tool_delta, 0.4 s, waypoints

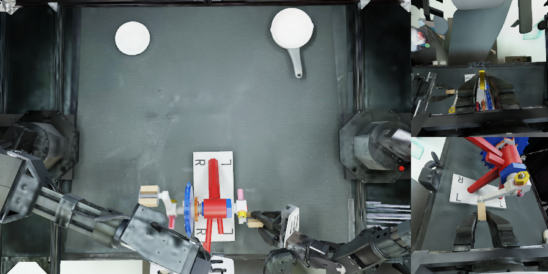R 120 755 -166, -77 58 27, -1 -43 90, 15. L -26 620 -255, 3 87 -49, -100 1 -3, 13. Camera 832, -1 100 6, 100 1 0

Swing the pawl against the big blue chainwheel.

R500500500500500500499 L500500500500500500489
